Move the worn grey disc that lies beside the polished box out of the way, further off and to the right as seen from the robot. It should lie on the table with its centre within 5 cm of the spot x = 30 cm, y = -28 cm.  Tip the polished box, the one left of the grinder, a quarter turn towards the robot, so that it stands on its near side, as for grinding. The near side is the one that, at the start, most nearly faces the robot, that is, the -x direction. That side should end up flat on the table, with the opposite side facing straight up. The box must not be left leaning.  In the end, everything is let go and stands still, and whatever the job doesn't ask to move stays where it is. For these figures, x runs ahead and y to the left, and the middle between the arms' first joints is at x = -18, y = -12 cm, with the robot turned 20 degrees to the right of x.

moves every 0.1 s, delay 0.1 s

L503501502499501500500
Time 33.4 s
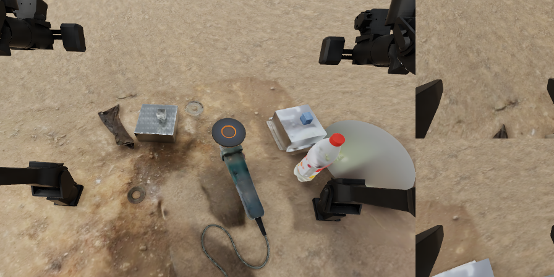C559 R593596376504565576600500495087 L400594386505563577600498494086

L512506507497504500500
L526512514493507501500
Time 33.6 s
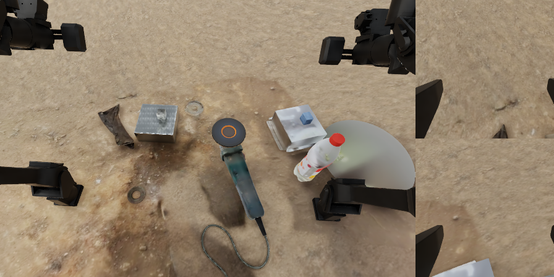C559 R593596376504565576600500495087 L401594387506564577600498494086

L539519518490511502500
L552527520488514503500
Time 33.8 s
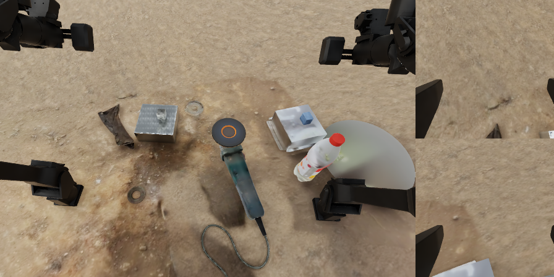C559 R593596376504565576600500495087 L407597390510568572599498488086

L562533520486516503500
L571540516484518505500
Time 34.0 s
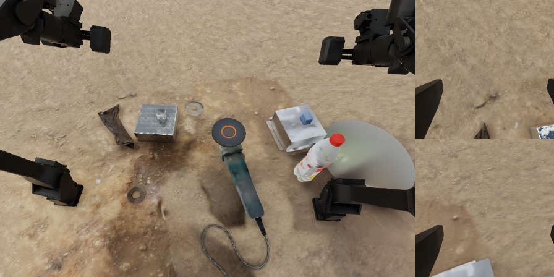C559 R593596376504565576600500495087 L415601393514573567598499481086

L579546509484519506500
L582552500484519508500
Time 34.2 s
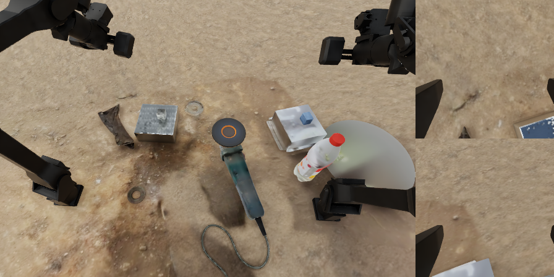C559 R593596376504565576600500495087 L433611397520582553594499466086

L582556491485519509500
L577558482486519509500
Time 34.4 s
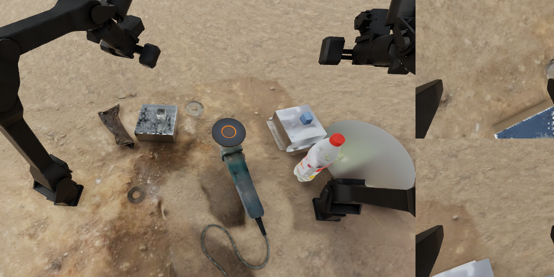C559 R593596376504565576600500495087 L449622397522589540588499453086

L570556476488518509500
L560552472490515509500
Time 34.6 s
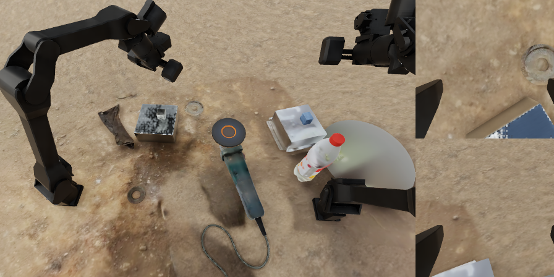C559 R593596376504565576600500495087 L465634393521593529582499442086

L548544473492512508500
L534534478494509506500
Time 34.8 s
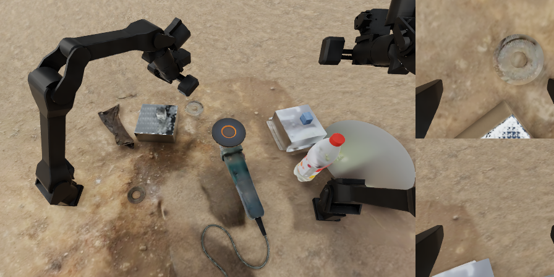C559 R593596376504565576600500495087 L476644387518596520575500434086

L519521487496506503500
L507508494499503501500
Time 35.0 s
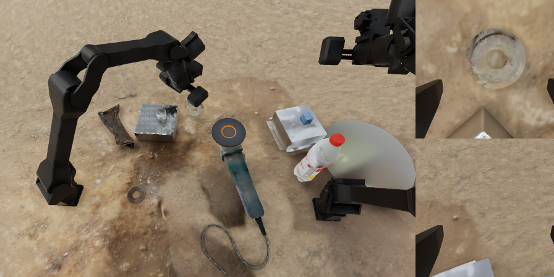C559 R593596376504565576600500495087 L482650383515598515571500430086

hold
hold
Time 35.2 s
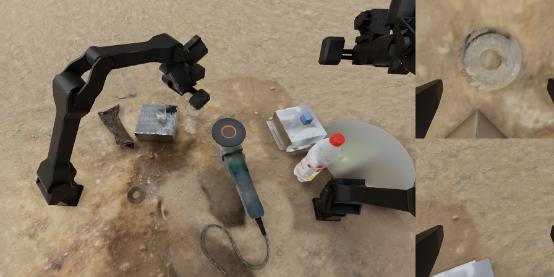C559 R593596376504565576600500495087 L483652382515598515570500429086

hold
hold
